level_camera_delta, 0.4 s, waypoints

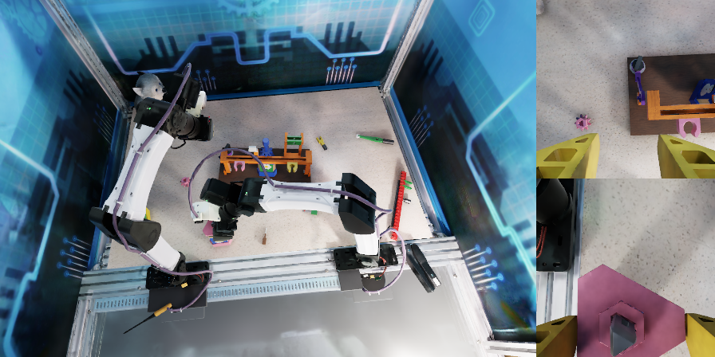R -177 842 288, -52 85 -5, -13 -2 99, 63. L -211 671 509, 4 87 49, 100 0 -8, 34. Camera 982, -2 89 47, 100 2 0

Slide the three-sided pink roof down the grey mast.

R500521500501499499459 L500500500500500500501
